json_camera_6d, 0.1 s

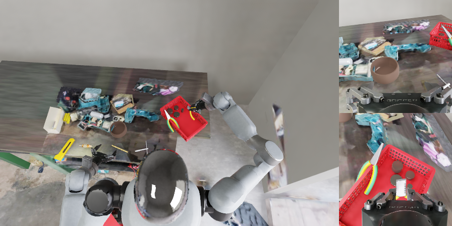R 138 -31 1323, -52 11 85, 38 -86 34, 21. L -361 203 1178, 22 -39 89, 95 28 -11, 102. Camera 1297, 3 -51 -86
{"right": {"position": [0.138, -0.031, 1.323], "rotation": [-0.767, -0.501, -0.401, 0.381, -0.859, 0.343], "gripper": 0.021}, "left": {"position": [-0.361, 0.203, 1.178], "rotation": [0.209, -0.874, -0.438, 0.952, 0.284, -0.115], "gripper": 0.102}}

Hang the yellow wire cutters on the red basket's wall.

{"right": {"position": [0.150, -0.049, 1.328], "rotation": [-0.673, -0.641, -0.370, 0.519, -0.765, 0.381], "gripper": 0.000}, "left": {"position": [-0.361, 0.203, 1.178], "rotation": [0.209, -0.874, -0.438, 0.952, 0.284, -0.115], "gripper": 0.102}}
